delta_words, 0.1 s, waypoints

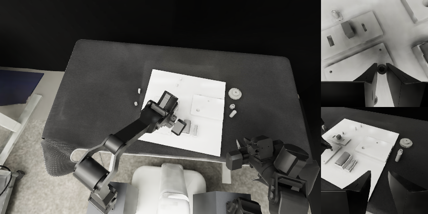R 296 662 184, -19 59 79, 97 0 23, 24. L 49 809 335, 29 87 40, 81 0 -59, 10. Camera 854, 1 90 43, 100 -2 0

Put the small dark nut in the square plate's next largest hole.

R right 0 tipaway 0 L left 2 down 4 tipaway 0 close 7
